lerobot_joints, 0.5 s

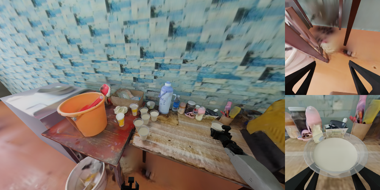R joints 9 -41 -7 92 -44 -10 -15, 614 -592 46, 92 -31 -23, -32 -95 1, 69. L joints -26 5 -14 -85 2 8 -18, 376 162 -301, 79 10 -61, 1 -99 -14, 90. Torso joints -392. Base. Camera 148 60 657, 88 0 -48, 0 -100 0
{"right_j1.pos": 9.2, "right_j2.pos": -40.6, "right_j3.pos": -6.8, "right_j4.pos": 91.7, "right_j5.pos": -44.1, "right_j6.pos": -9.5, "right_j7.pos": -14.9, "right_grip.pos": 76, "left_j1.pos": -25.8, "left_j2.pos": 4.5, "left_j3.pos": -13.6, "left_j4.pos": -85.5, "left_j5.pos": 1.6, "left_j6.pos": 7.9, "left_j7.pos": -18.1, "left_grip.pos": 99, "t1.pos": -391.5, "forward.pos": 0.0, "left.pos": 0.0, "turn_left.pos": 0.0}

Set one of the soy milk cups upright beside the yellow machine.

{"right_j1.pos": 8.9, "right_j2.pos": -40.5, "right_j3.pos": -6.5, "right_j4.pos": 91.4, "right_j5.pos": -43.9, "right_j6.pos": -9.1, "right_j7.pos": -14.8, "right_grip.pos": 100, "left_j1.pos": -25.8, "left_j2.pos": 4.5, "left_j3.pos": -13.6, "left_j4.pos": -85.5, "left_j5.pos": 1.6, "left_j6.pos": 7.9, "left_j7.pos": -18.1, "left_grip.pos": 99, "t1.pos": -391.5, "forward.pos": 0.0, "left.pos": 0.0, "turn_left.pos": 0.0}
